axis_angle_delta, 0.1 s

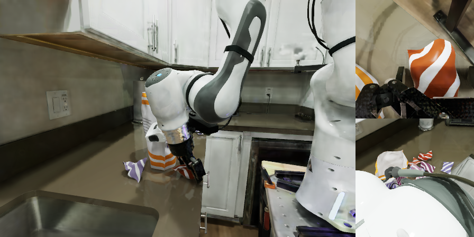R 377 32 12, -14 -41 -90, -79 60 -15, 85. Camera 236 538 309, 35 -91 -21, -93 -36 2

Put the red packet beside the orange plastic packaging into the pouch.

position: 0.0 -0.3 0.0; rotation: -0.03 0.10 -0.99 0.4; gripper: 4.4
